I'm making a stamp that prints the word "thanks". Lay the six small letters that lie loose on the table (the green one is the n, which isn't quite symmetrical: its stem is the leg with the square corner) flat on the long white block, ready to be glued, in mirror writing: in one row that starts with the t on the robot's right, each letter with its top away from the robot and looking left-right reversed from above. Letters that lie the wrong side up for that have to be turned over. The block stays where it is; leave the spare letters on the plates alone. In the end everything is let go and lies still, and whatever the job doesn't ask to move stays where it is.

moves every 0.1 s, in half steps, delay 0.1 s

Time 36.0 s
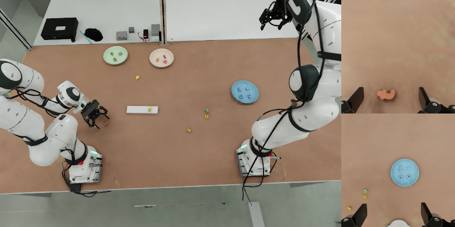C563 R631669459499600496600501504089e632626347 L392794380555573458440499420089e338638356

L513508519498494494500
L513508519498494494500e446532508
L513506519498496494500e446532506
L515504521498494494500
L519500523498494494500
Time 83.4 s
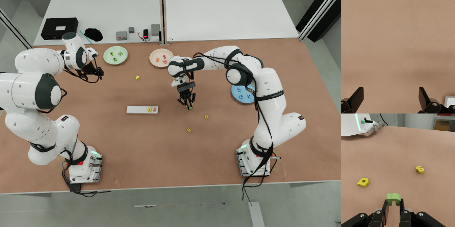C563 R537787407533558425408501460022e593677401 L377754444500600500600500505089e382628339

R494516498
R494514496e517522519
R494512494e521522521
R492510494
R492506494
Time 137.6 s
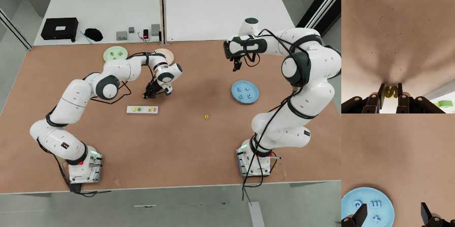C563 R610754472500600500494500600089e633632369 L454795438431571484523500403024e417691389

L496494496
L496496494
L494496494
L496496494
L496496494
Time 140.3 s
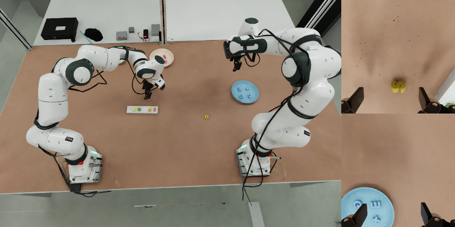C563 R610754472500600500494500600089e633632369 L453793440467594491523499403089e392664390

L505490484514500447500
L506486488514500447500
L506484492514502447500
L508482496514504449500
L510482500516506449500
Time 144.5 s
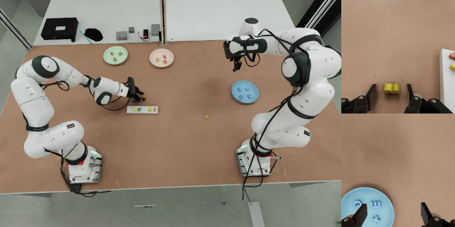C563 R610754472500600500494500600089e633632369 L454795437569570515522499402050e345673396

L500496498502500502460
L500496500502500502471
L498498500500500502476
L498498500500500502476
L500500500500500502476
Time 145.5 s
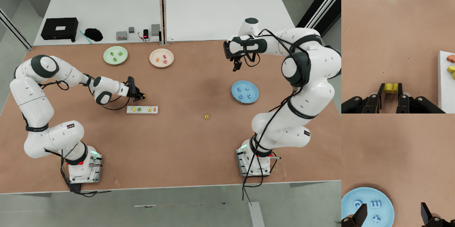C563 R610754472500600500494500600089e633632369 L455793437569571515522500402024e346670394

L488448496498500508490
L480452491497502516490
L479456487495502522490
L475466485495504528490
L473472483495504534490
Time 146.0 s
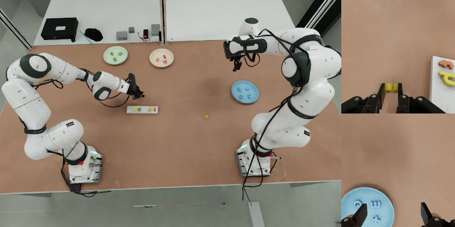C563 R610754472500600500494500600089e633632369 L454785435563577512520499402024e343663389

L471482481494504540490e522432451
L471486479492504546490
L471488477492504550490
L473486479494504550490
L475484481494504550490
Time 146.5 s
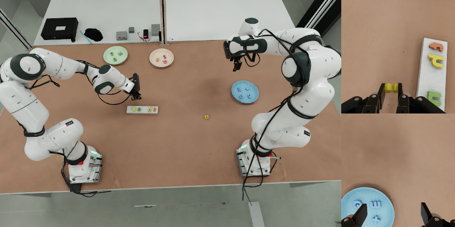C563 R610754472500600500494500600089e633632369 L448784429538592505515499401024e347652381

L477484483494504550490
L483484487496504550490
L490482492496506550490
L494480492496506548490
L498482490494506548490
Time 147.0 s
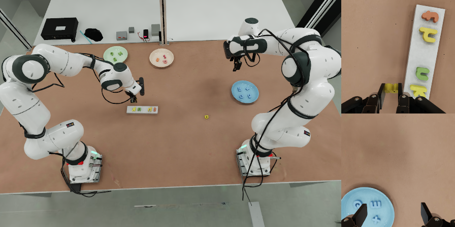C563 R610754472500600500494500600089e633632369 L440785422503600501512501401024e359644376

L498484488492506546490
L497488486492506544490
L499492484490504542490
L501496482490504540490
L505500480489504536490
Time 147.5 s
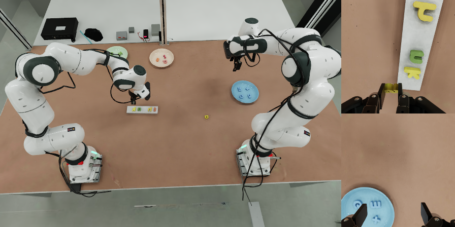C563 R610754472500600500494500600089e633632369 L435782418469595502507504400024e372643375

L509508478487504533490
L511516478485504529490
L513524477483502527490
L513530477483502523490
L513534479483502523490
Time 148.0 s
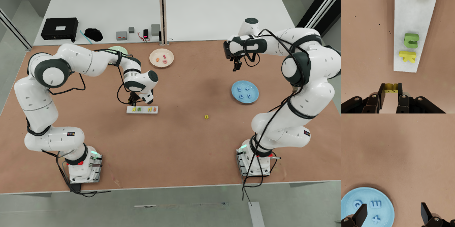C563 R610754472500600500494500600089e633632369 L431778415446584504503507400024e382645376

L513536483483502521490
L515536485485502519490
L517538487485502515490
L514538489485502513490
L514544491486502511490
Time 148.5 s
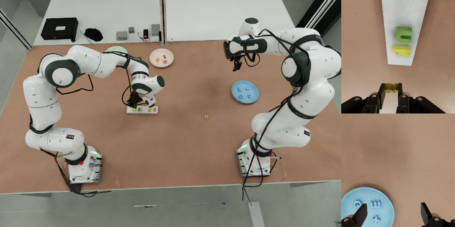C563 R610754472500600500494500600089e633632369 L430777412434575503502506400024e388650379

L514552491486502511490
L516556491486502507490
L516560491486502505490
L516558491486502503490
L516554493486500501490
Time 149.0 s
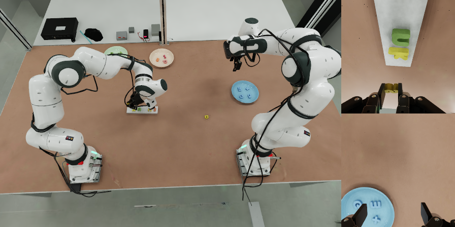C563 R610754472500600500494500600089e633632369 L429780412429570504501506400024e392653382

L516550493486500499490
L516546495486500499490
L516544495486502499490
L518540493486502499490
L518540493486502499490
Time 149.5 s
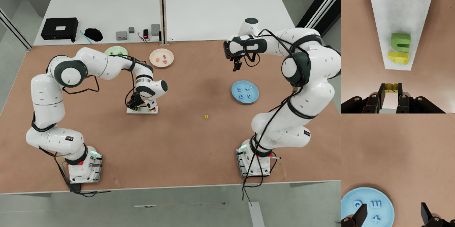C563 R610754472500600500494500600089e633632369 L429782412429570503501506400024e392655383

L518538493486502499490
L516538493486502499490
L514538491486500499490
L507540486486502499490
L501538484488502500490
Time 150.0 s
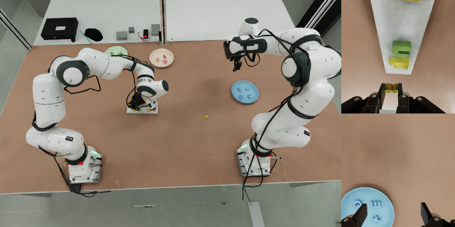C563 R610754472500600500494500600089e633632369 L431784412429570502501504400024e393658385

L495532484492502500490
L495524486
L494516488
L496512488
L496510490
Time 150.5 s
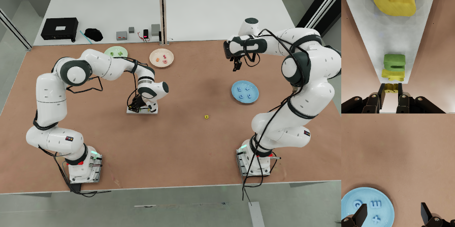C563 R610754472500600500494500600089e633632369 L430789411429570499501500400024e394662388

L496510490
L496508490
L496508490
L498508490
L498508490
L498506490
L496504492
L494502494
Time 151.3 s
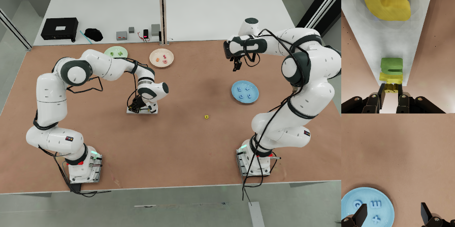C563 R610754472500600500494500600089e633632369 L431790410429570499500499400024e394662388

L496500498
L496496500
L498496502
L498494502
L498494502
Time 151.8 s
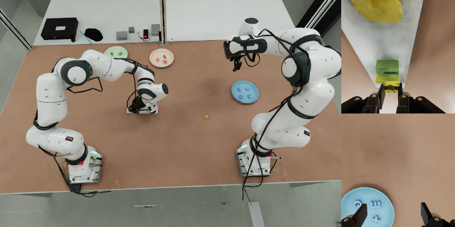C563 R610754472500600500494500600089e633632369 L430791409429571499500499400024e394662388

L498494502
L498494502
L498494502
L498494502
L498496502
L498496500
hold
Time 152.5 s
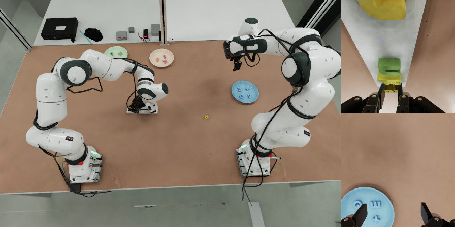C563 R610754472500600500494500600089e633632369 L430790409429571500500500400024e394662388

hold
hold
hold
hold
R492504488500494496500 L500500500498500500540
R487510475500486492500 L500502500498500500540
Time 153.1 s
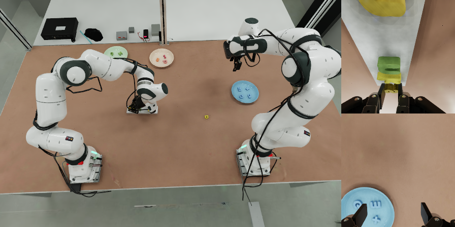C563 R610754472500600500493500600089e633632369 L430790409429571500500500400024e393661388

R474522451503472486500 L500498500498500500540
R465532428503462480500 L502496498498500500540
R459536414507454476500 L502484498498500500540
R460532408511450476500 L502474498498500500527
R466526405513448477500 L484456507498494494513
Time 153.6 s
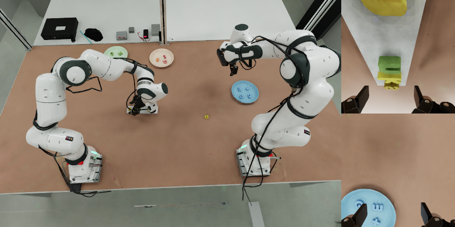C563 R603760465508600500476502597089e630632368 L430790409429571500500500400082e392660387

R472522405515448475500 L465442517498490488500
R480516413517452477500 L443434526499484480500
R481514421517458481500 L429434531497480474500
R487510429515464483500 L423438529497478474500
R487510433517466485500 L421442529499478472500
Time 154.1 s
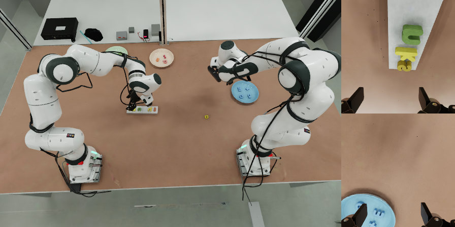C563 R595766450520598510449502586089e625629360 L424782415437578496507501400089e383652383

R485512435517464485500 L425446527501478470500
R485512437517466487500 L435452523501480472500
R483512433517466487500 L435452525503478472500
R481512431519464487500 L435450529505478472500
R484510439516468489500 L445454528505480476500
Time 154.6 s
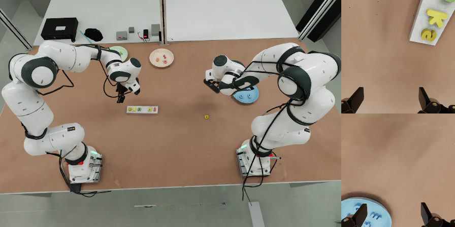C563 R589771440524595521432502573089e622628355 L410774423454588490521500402089e370639369

R483512433518464489500 L443452532507480474500
R479512431520462489500 L442450536509480474500e524456397
R484508439518468491500 L457456530509484478500
R481512431518464491500 L450452536511484478500
R477514427520460489500 L448450540513482477500
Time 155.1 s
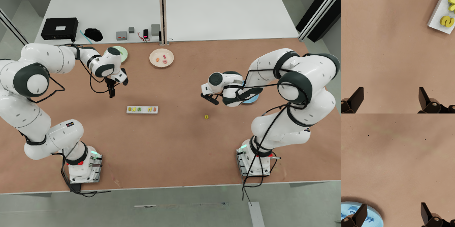C563 R584775430525591535418501557089e620628352 L398768429470595488533499406089e369632355

R471518419524454489500 L446448544513480475500
R468524411524452491500 L438446547513480477500
R468534411522454491500 L446450544513482479500
R473542415522456491500 L456454540513484481500
R481540433516466493500 L477464531511488482500
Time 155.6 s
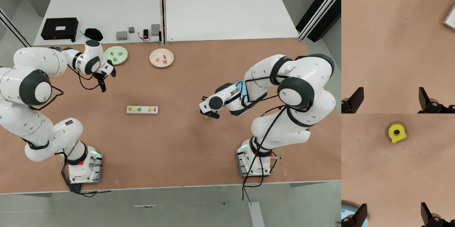C563 R576780418517582554405499531089e617628351 L386762435484598491545499410089e374629344

R475550429512466494500 L483466529511490484500
R475556429510466494500 L487468527509492484500
R477554431508470494500 L489470526507492486500
R481554431506474496500 L489470524506494488500
R485548437504476496500 L493474522506494488500
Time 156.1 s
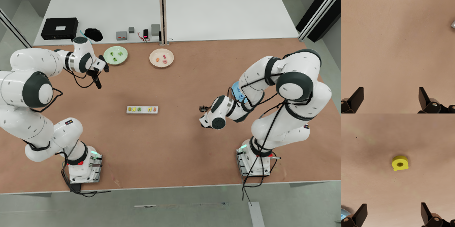C563 R570786409506574567401499510089e615630359 L380759439492600495550500413089e375628341

R490542444502478498500e478526553 L499474522506496488500
R496536450502482498500e478522541 L501476518506496490500
R504528460502486496500 L503478516504498492500
R507522466502488496500 L503478514504498492500
R509520468502490496500 L503478514504498492500
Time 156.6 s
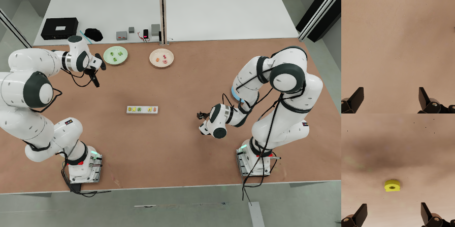C563 R565791403498571570400499499089e612635369 L377757441495600497552500415089e375628340

R511522468500490496500 L503478516504496490500
R513522469500490496500 L503478516504496490500
R517522471498492496500 L503478516504498490500
R519522475498494496500 L503478516504498492500
R521520477 L505478514504498492500
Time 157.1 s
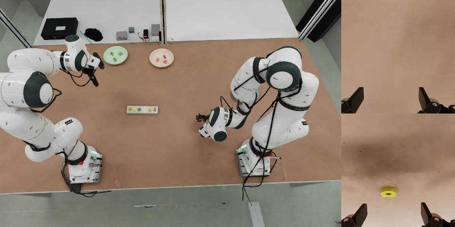C563 R564792401496570571400499495089e610637372 L376756442497600498554500416089e375628340

R521518479 L509480512504498494500
R519514481 L511482512502500494500
R519512481 L512482510502500494500
R517510483 L512482510502500494500
R517510483 L510484510
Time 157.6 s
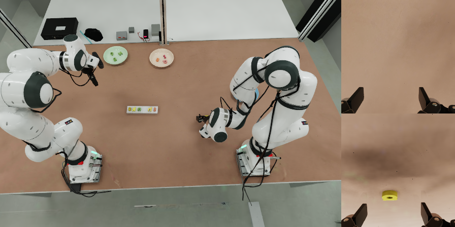C563 R564794400496570571400499495089e609638374 L376756442498600499555500416089e375628340

R517510483 L508486508
R515506487 L508490506
R508504492 L508496504
L506498500
L504502498
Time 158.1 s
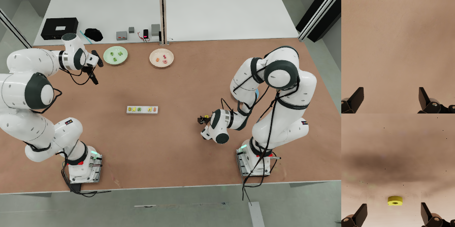C563 R566795398496571570400501493089e609638374 L376753444499600501555501416089e376628339

L502502498
hold
hold
hold
L502504502
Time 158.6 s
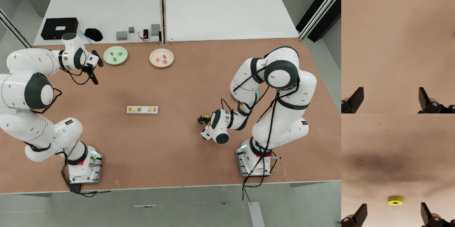C563 R567795398496571570400501493089e609638374 L377753443499600500555500416089e376628338

L502504502
L502504502
L502504502
L502504502
R498498502500502502460 L502504502
R498498502500502502460 L502504502
R498498502500500500460 L502504502
R498498502500500500460
R500498502500500500460
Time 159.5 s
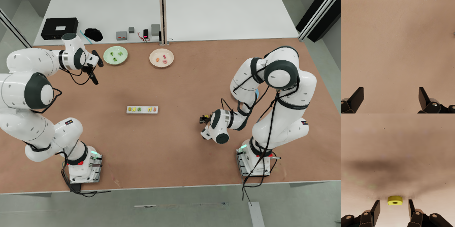C563 R566795398496571571400500494048e609638374 L377754443500600500555500416089e376628339

R500498502500500500460
R500498502500500500473
R500500500500500500475
R502500500500500500475
R502500500500500500475
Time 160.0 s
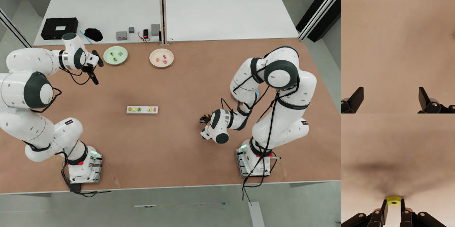C563 R566795398495571571400500494025e609638373 L377754443500600500555499416089e375628339

R502492500
R502484500
R502468500
R502452500
R504444508496502498490
R509438516494502496490
R509444526490504494490
R509450534486506493490
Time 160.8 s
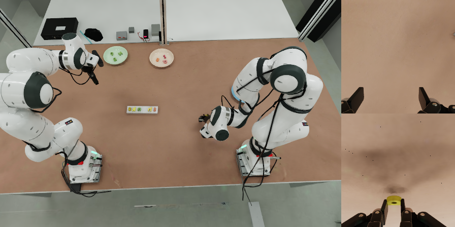C563 R564791398494574567400498494025e612634366 L377754443500600500555499416089e375628339

R502462540478508495490
R492474544470508497490
R484482553460510496490
R480488559452512498490
R471492561448514500490
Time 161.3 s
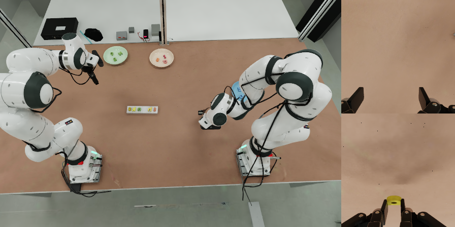C563 R564787404500585553400501498025e616630358 L377754443500600500555500416089e375628339

R466496559444514504490
R462502552442512508490
R458508548440512510490
R454512548439512512490
R450512548439512514490e563558625
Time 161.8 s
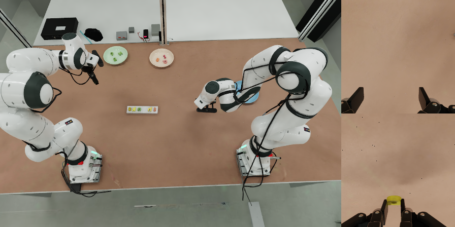C563 R561784417505597523400503507025e622632367 L377754443500600500555500416089e375628339

R448512548439512514490e571572635
R444510548437512513490
R444508546437514515490
R442504546437514517490
R442504544439514520490
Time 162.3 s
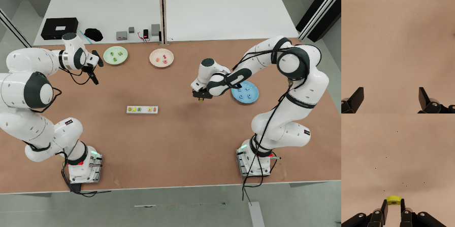C563 R557785427503600491401504514025e632642385 L377754443500600500555500416089e375628339

R444500542441512520490
R446500538445512520490
R450498538447512520490
R453500534451510518490
R455498532455510518490
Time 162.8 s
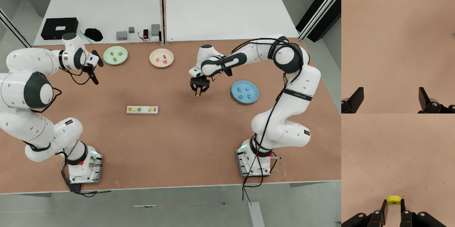C563 R552786436494592462402503521025e638659402 L377754443500600500555500416089e375628339

R455498530459508516490
R455496526461508516490
R459494524465506515490
R461494522467506515490
R463494519471506515490
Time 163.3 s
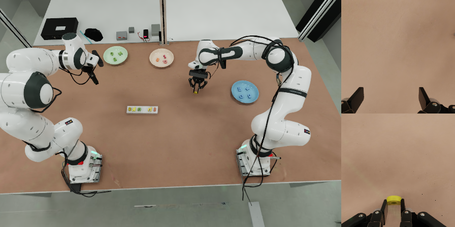C563 R548786441488582445403503526025e637673410 L377754443500600500555500416089e375628339

R465494517473506515490
R469502513475504515490
R474510511477504513490
R474514507481502513490
R476516503486502511490
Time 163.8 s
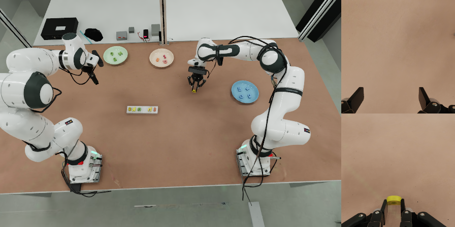C563 R546788445484575436404503528025e635682413 L377754443500600500555500416089e375628339

R476512499488502511490
R480508497490502510490
R482504497492502510490
R484500497492500508490
R484498495492500508490
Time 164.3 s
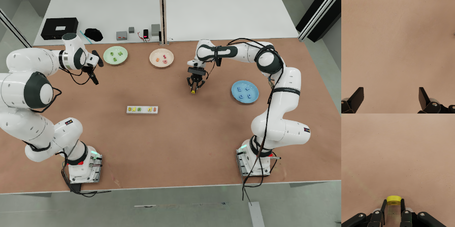C563 R545791446482574435404503529025e633686415 L377754443500600500555500416089e375628339

R484496495492500508490
R484500493494500510490
R488504492494500510490
R488508492494502510490
R490512490494502508490
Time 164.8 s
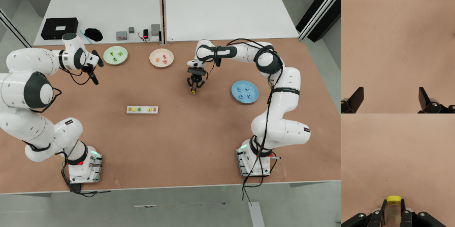C563 R545792446483573434404503528025e633687415 L377754443500600500555500416089e375628339

R488512490494502508490
R488510490494502510490
R486508491496502510490
R484506491496502510490
R484502493496502510490
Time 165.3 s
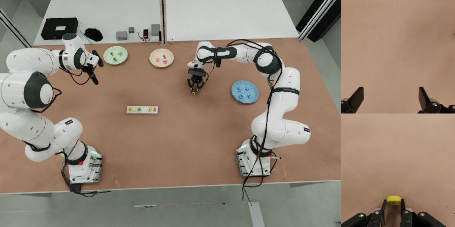C563 R546794445483572433404504528025e633688415 L377754443500600500555500416089e375628339

R484502495496502510490
R484500495498502510490
R484500495498502510490
R484500495496502508490
R490500496496502506490
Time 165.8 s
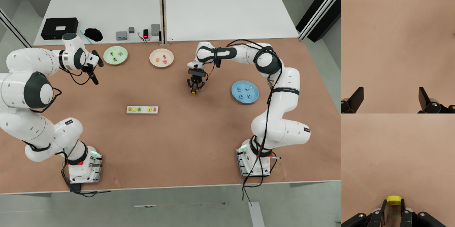C563 R545794444481572433404502528025e633688415 L377754443500600500555500416089e375628339

R494500498
hold
hold
hold
hold
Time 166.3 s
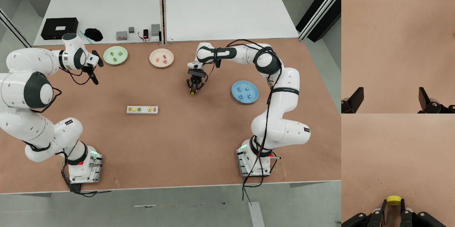C563 R544795444479570432404500529025e633689415 L377754443500600500555500416089e375628339

hold
hold
hold
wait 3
R500498498500500500540
R500498498500500500540
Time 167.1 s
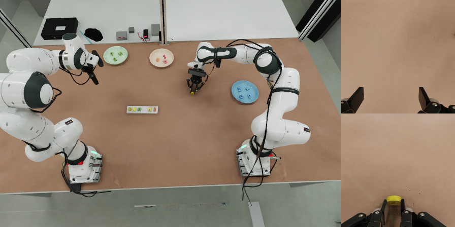C563 R544794444479570432404500529025e633689415 L377754443500600500555500416089e375628339

R500498498500500500540
R502496498500500500540
R500490498508500496539
R500482498516500495525
R502480496532500489511
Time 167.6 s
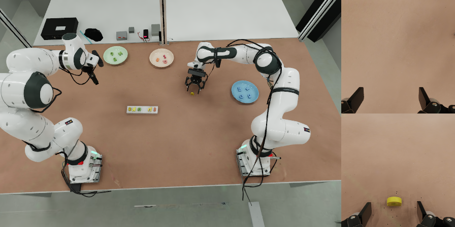C563 R543794444479571433404499529084e633688415 L377754443500600500555500416089e376628339

R512480492545498482500
R524486489555498476500
R533488485559498472500
R539492484561498470500
R541496484561498470500
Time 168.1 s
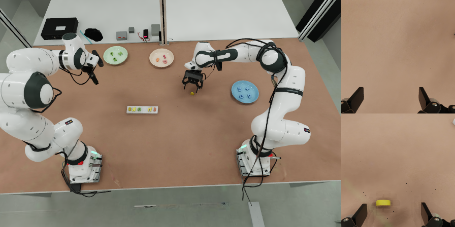C563 R539792445481586452405496530089e633676411 L377754443500600500555500416089e376628339

R543498488561498472500
R542498494561498472500
R540496498563498473500
R536490501563500475500
R530486503563500475500
